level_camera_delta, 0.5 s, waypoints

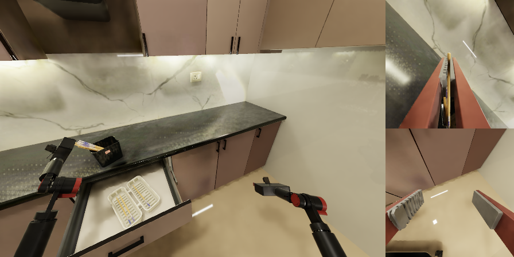R 413 710 498, 2 69 73, 100 -1 -2, 70. L -648 377 507, -53 6 85, 56 -72 40, 3. Base. Camera 579, -1 51 86, 100 2 0

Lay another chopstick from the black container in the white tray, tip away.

R500500500500500500500 L491441499496494484497 B500500500
